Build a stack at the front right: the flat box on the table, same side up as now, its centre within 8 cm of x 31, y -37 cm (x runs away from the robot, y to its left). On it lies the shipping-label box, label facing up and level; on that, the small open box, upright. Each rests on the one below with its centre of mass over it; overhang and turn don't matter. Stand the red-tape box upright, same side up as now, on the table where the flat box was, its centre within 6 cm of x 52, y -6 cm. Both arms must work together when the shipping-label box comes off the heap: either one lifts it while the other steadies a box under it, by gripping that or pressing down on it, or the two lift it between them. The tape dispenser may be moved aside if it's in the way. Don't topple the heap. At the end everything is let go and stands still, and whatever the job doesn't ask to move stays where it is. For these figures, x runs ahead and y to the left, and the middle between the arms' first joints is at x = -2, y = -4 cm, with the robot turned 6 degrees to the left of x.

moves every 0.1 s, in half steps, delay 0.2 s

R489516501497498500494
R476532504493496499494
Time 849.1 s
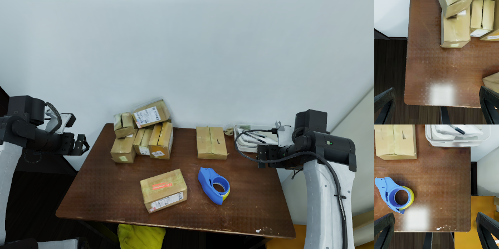C546 R572626326505585552600498493098 L399626340500587549600501497098

R448566506487490500481
R425590508483488499483
R411612504477488499473
R405618504476490498481
R407624505474492497473
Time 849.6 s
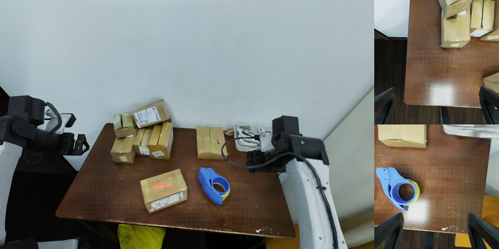C546 R560642328499591541600499505066 L399626340500587549600501497098

R407632508471492497481
R421632507474494497480
R432628506478496498488
R459614502487500497493
R477606499490502497500
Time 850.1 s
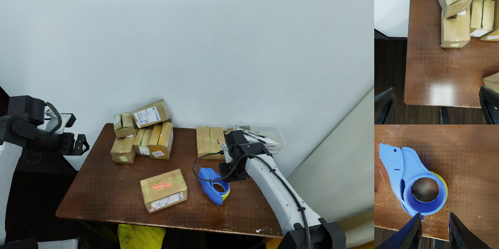C546 R540669330496597524599500517028 L399626340500587549600501497098

R493582496495504496500
R498566496
R496538486
R492520475
R479508451
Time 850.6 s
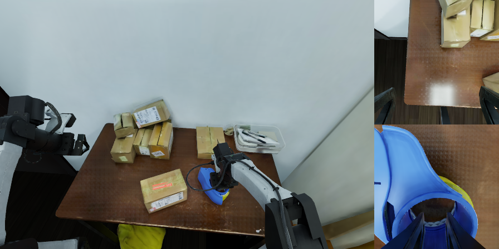C546 R538685330496598520599500517027 L399626340500587549600501497098

R469504425
R464500410
R465500408499504502500
R471500419499508502500
R475500430499508502500
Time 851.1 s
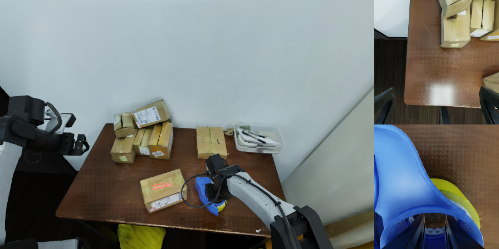C546 R532687318497598521598499519026 L399626340500587549600501497098

R484492450500508500500
R491482467500508500500
R497450485501508498500
R499420494503506500500
R492380516510504503500
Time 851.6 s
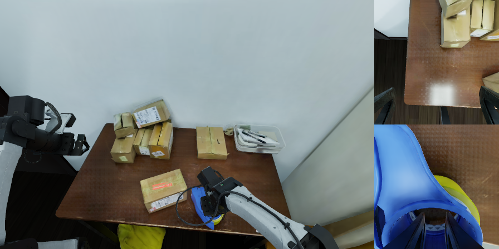C546 R528686305497598517598499518026 L399626340500587549600501497098

R486354532516502508500
R487372578525496511510
R489400619532492514510
R494444660535484511517
R493476682536476510512
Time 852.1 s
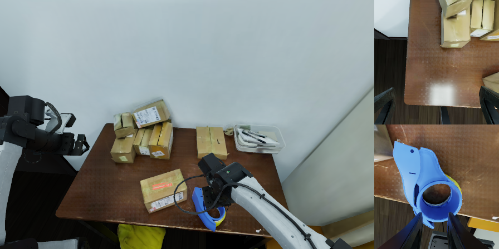C546 R527664312495597522599501516035 L399626340500587549600501497098

R494490691536470510518
R493492689536468510513
R490490693538466511519
R487490693538466511513
R487490693538466511518
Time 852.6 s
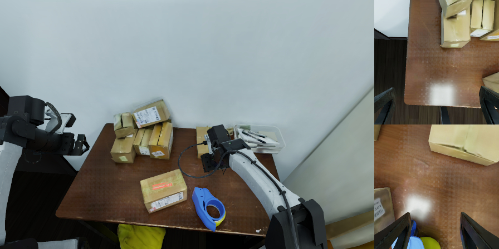C546 R528665348487589544597502525063 L399626340500587549600501497098

R486488692538466511513
R483488682536468510515
R483490673534472510510
R480496648528476507508
R479500628522482508500
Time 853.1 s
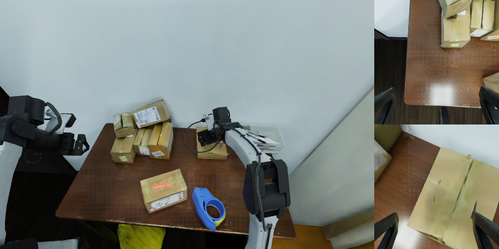C546 R527668389473575560592500540091 L399626340500587549600501497098

R481500601516486506500
R482502584512490505500
R487500559507492504500
R491498548506494502500
R494494532506496502500
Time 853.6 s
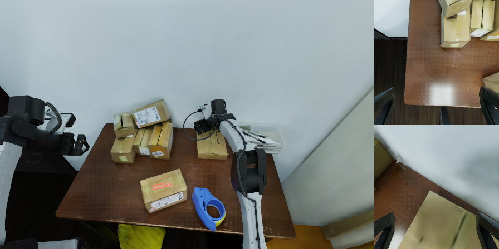C546 R524673412466569564588499547097 L399626340500587549600501497098

R497490526507496504500
R497488516506496502500
R498488512504498501500
R501490508
R501492508
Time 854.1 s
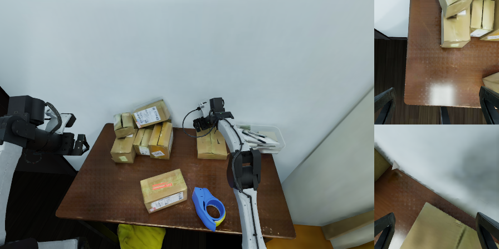C546 R523674416465568565588499548097 L399626340500587549600501497098

R501492508
R501494508
R501494508
R501494508
R501492508
R501494506
R500496503
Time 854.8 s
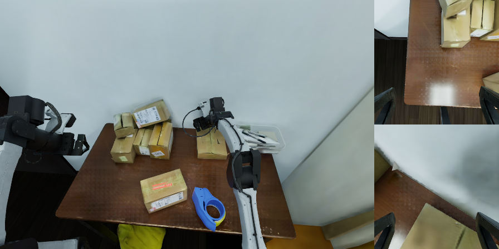C546 R523674417465568565588499548097 L399626340500587549600501497098

R500496503
R500496503
R500496503
R502496501
hold
hold
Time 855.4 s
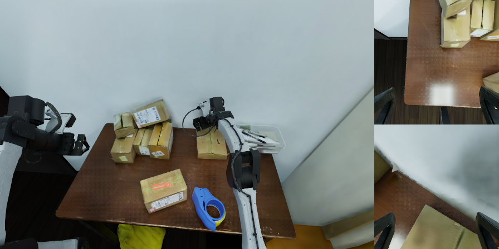C546 R523673417465567565588498548097 L399626340500587549600501497098

R499516502502492501500
R497532500502488501500
R496564499500484500500
R495594493496482499500
R496594492493486499500
R498590490493490499500
R497564487494494501500
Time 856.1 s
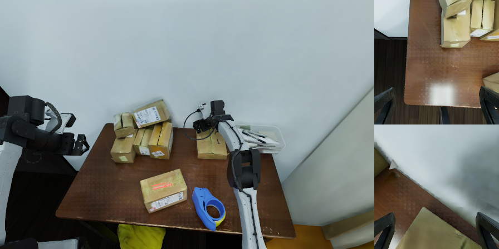C546 R523680419461565565584497554097 L399626340500587549600501497098

R497542485494494501500
R498526475494490501500
R498520462494488498500
R498518441493482496500
R497516422490478494500
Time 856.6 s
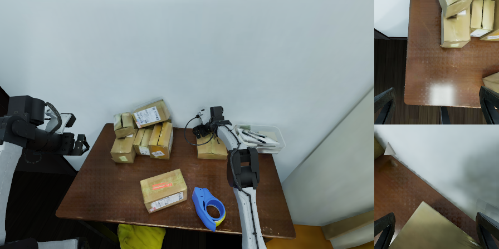C546 R522688418458565563582497558097 L399626340500587549600501497098

R496516405488470493500
R495516391488466493500
R497516367488458493500
R498516347486454491500
R511516334488452490500
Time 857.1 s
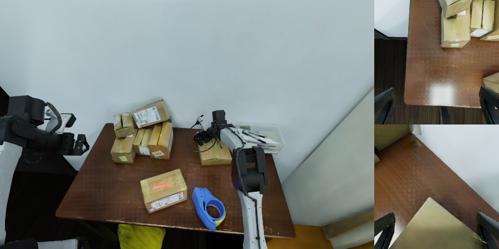C546 R522688404451569554571496570097 L399626340500587549600501497098

R524518327488450490500
R551518334489460488500
R571518340489470488500
R597520357490490487500
R615520372489504485500
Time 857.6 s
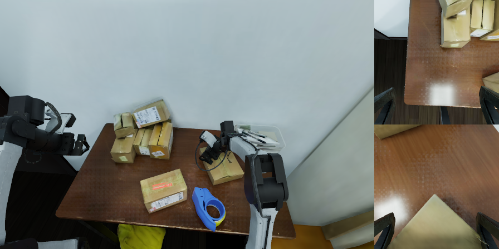C546 R529688375444575535550497587097 L399626340500587549600501497098

R621520390489524485500
R618522403487538484500
R595522421486542486500
R577522436486544488500
R546510458486536491500
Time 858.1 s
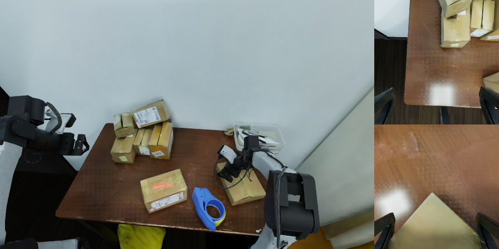C546 R549687354450578537556497582097 L399626340500587549600501497098

R527498471488528493500
R497460487490518494500
R474422497493512496500
R436374496503508497500
R401340493513504497500
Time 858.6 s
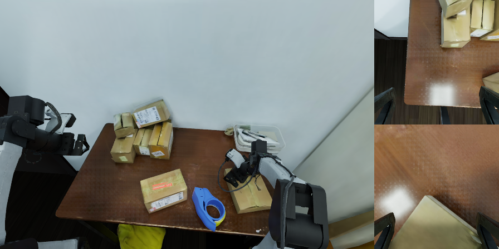C546 R555685347460585535569503572097 L399626340500587549600501497098

R386344475518494497500
R386364467521486500500
R401406459523476498500
R411432457523468498500
R421450455527458496500
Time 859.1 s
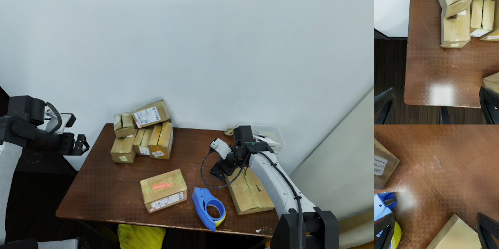C546 R534662343457582537561496579097 L399626340500587549600501497098

R425458453528450495500
R419466448534440494500
R413472442536432494500
R406478435538426495500
R404482430536422494500
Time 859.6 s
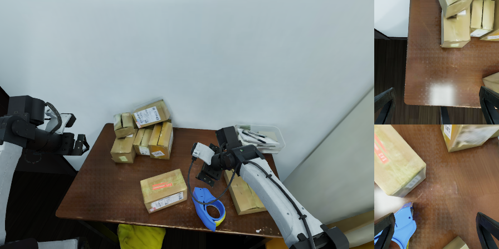C546 R517654336448578535534481592097 L399626340500587549600501497098

R400496432531422494500
R396506437528424495500
R404530453514440496500
R414552469502456494500
R438548484495474496500
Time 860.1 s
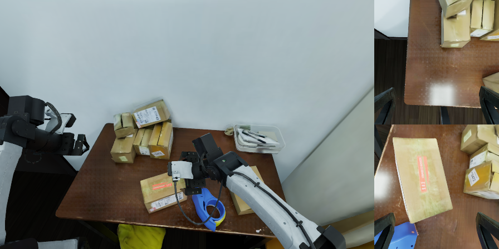C546 R497653326437574521486462592097 L399626340500587549600501497098

R457530492496484499500
R474502497499492504500
R481488497502494507500
R484482494502496507500
R485482496502496507500
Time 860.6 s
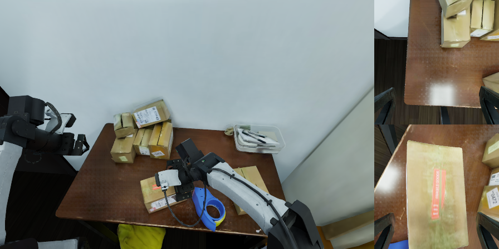C546 R489663325438578509472467590097 L399626340500587549600501497098

R485484496503496505500
R487484494503496505500
R487486494503496505500
R488486495503496505500
R488486495503496505500
R488486495502496504500
R488486495502496504500
R488486495503496505500
R490488494502496504500
R490490494
R490488494502496504500
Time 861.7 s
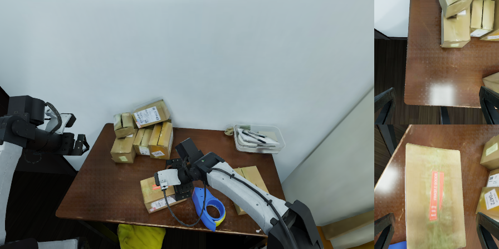C546 R488662325438578509472466590097 L399626340500587549600501497098

R490488494502496504500
R490488494502496504500
R490488494502496504500
R490488494502496504500
R491490495
R493490496
R497492497
R496492499
R497494500
R497494500
R498494499
R498494499
R498494499
R498494499
R498494499
R498494499
R498494499
R500494500
R500494500
R500496500
R497500500499500502500
R496506502496500499500
R490520502490498497500
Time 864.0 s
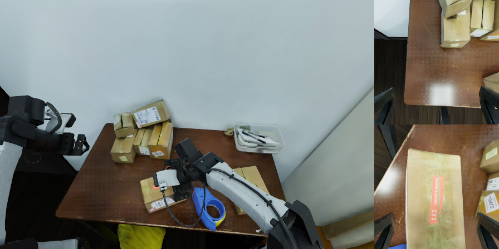C546 R486662324436577508470466589097 L399626340500587549600501497098

R485534503482498493500
R483552502476498491500
R482554500475498489500
R485538506481498495500
R487524513487500497500
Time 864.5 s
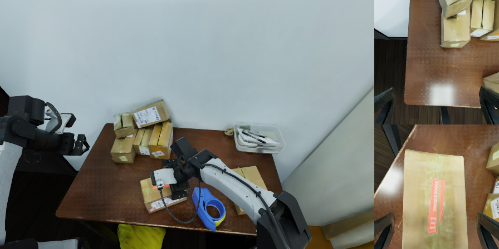C546 R483667325439579501468474591097 L399626340500587549600501497098

R488518511491500498500
R489522509493502496500
R492530504493502496500
R492534501493502496500
R493532499488502495500
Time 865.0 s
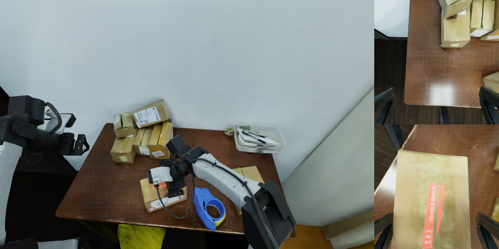C546 R480669327439579497467478592097 L399626340500587549600501497098

R495532496484502492500
R498528496478504489500
R501524496473504488500
R502524494476504491500
R505524494480504493500
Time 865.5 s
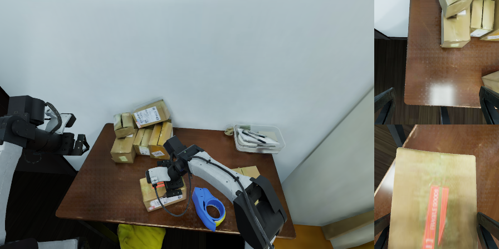C546 R479672328441581492465484592097 L399626340500587549600501497098

R508524494482504493500
R507522495485504496500
R507520498488504495460
R508520496488504495460
R508520496490504494460
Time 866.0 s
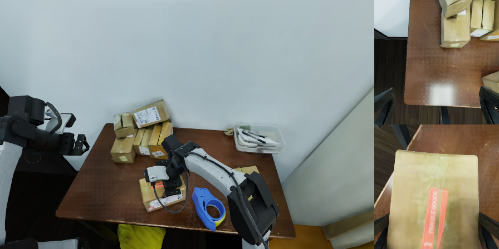C546 R478673327443581487464490593094 L399626340500587549600501497098

R508520496491504495460
R508520496491504495460
R509514495490504494490
R509506495490504494490
R508486496491504495490
R508470499493504496490
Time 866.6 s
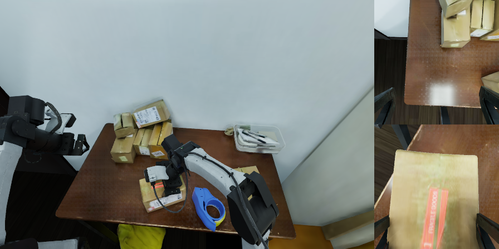C546 R478672327443581486464491593092 L399626340500587549600501497098

R507446504494504498490
R506432505496504499490
R503420505
R506418505
R506424505
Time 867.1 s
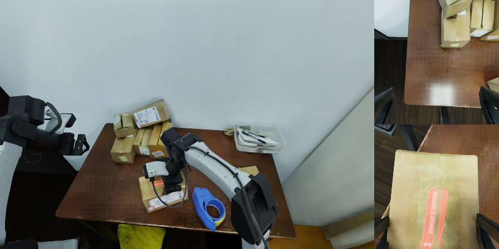C546 R479662325445582483464495593092 L399626340500587549600501497098

R505432507496504502490
R506452508494504501490
R505466509493504499490
R505482509493504499490
R505492509496504499490
